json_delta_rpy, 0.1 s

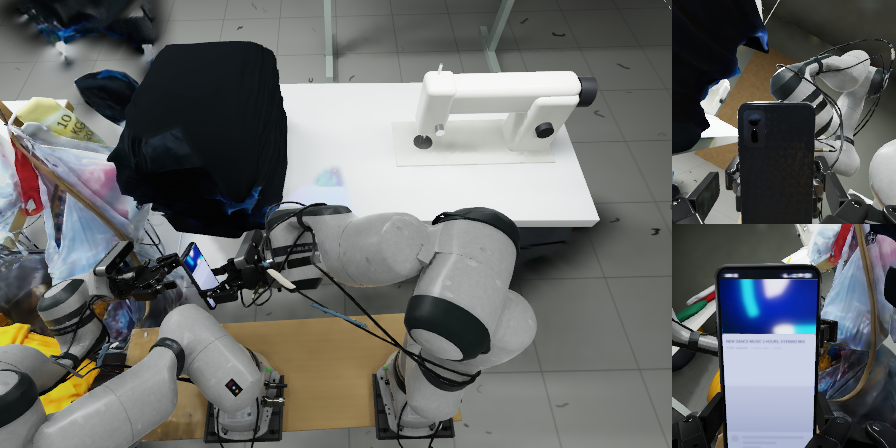R 192 293 783, -6 96 -27, 88 -8 -47, 77. L 213 345 811, 5 -96 26, -88 8 47, 89. Camera -149 -38 1696, 48 1 -88, -2 -100 -2

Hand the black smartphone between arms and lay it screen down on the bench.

{"right": {"grip": 0.41}, "left": {"position": {"x": 0.0, "y": -6.4, "z": 2.5}}}
